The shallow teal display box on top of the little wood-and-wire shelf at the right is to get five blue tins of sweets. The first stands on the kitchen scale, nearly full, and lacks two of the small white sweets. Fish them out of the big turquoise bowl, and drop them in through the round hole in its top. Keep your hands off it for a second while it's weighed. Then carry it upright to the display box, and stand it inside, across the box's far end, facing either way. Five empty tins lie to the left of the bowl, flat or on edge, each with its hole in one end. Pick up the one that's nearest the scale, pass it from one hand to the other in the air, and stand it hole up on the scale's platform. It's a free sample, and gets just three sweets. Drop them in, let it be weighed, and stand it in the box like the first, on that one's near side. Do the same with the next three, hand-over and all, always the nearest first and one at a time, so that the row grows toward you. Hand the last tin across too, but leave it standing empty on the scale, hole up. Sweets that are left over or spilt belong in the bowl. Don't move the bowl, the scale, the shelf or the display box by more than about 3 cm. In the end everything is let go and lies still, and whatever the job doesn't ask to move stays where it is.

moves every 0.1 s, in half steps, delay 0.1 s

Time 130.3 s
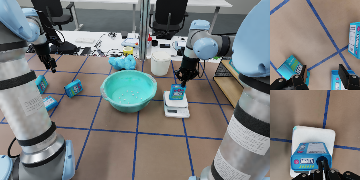C543 R568636410500600500600500508019 L376635436500600499580500440061

R486478498500502500500
R471476499
R430480492502508501500
R392486486502514501500
R348490480502520501500
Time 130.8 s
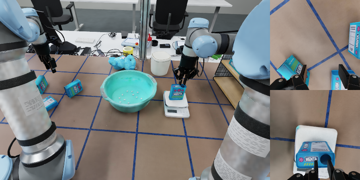C543 R563634409500600500600500506021 L376635436500600499580500440061

R314494475500524500500
R290496471500526500500
R277498468500528500500
R271500466500528500500
R267502465500528500500
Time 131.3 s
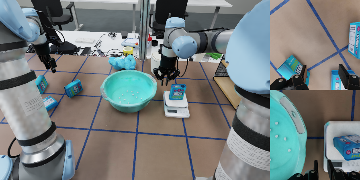C543 R534633405500600500600500493021 L376635436500600499580500440061

R267526465500528500500
R269548466500528500500
R291594469500526500500
R311630473500524500500
R355648478500518500500
